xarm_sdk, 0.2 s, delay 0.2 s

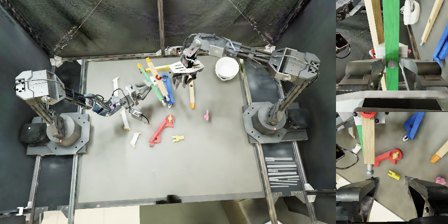R 122 -62 210, -32 29 -90, 37 -84 -41, 39. L 167 64 152, 48 -87 -6, -3 5 -100, 20. Camera -283 1 1022, 34 -1 -94, -5 -100 -1
right.set_servo_cartesian([122.4, -61.9, 210.3, -155.8, 9.3, 28.1])
right.set_gripper_position(513)
left.set_servo_cartesian([166.6, 64.4, 152.4, -93.3, -0.1, -151.2])
left.set_gripper_position(257)

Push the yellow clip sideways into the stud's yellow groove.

right.set_servo_cartesian([77.4, -89.7, 197.1, -159.5, 4.3, 38.6])
right.set_gripper_position(524)
left.set_servo_cartesian([166.4, 64.3, 152.6, -93.2, -0.1, -151.2])
left.set_gripper_position(0)
